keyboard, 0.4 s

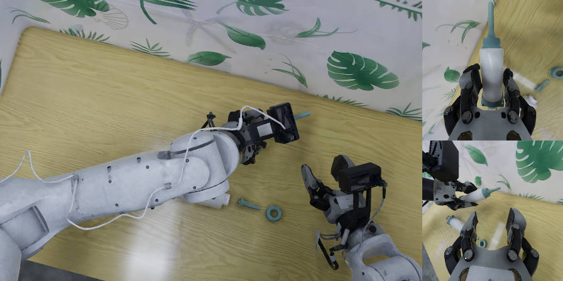R 207 1015 142, -36 34 87, 92 31 26, 66. L 88 1059 217, 45 80 41, 30 29 -91, 46. Camera 1170, 0 98 18, 100 0 0

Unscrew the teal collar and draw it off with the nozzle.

R> a34 f14 w3 i5 q9 j9 x1 L> a27 r6 w14 i10 e27 j2 x15
